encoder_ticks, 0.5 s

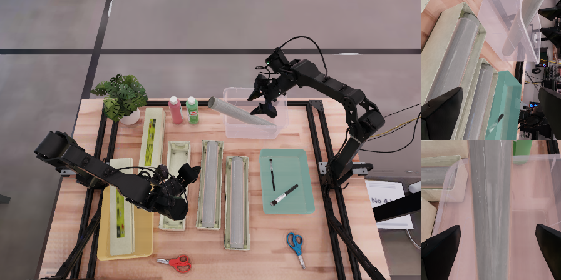R joints -53 100 82 -51 -37 -45, 249 -143 172, -13 65 -75, 99 4 -14, 63. L joints -23 93 64 -29 -56 -130, -23 70 184, 63 -61 -47, 18 -48 86, 64. Camera -301 16 1025, 43 0 -90, 0 -100 0
1450,3187,2983,1467,1628,1532,63,1782,3111,2779,1713,1412,567,64

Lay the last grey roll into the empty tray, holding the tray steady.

1458,3189,2972,1485,1631,1542,63,1785,3114,2788,1700,1411,551,63
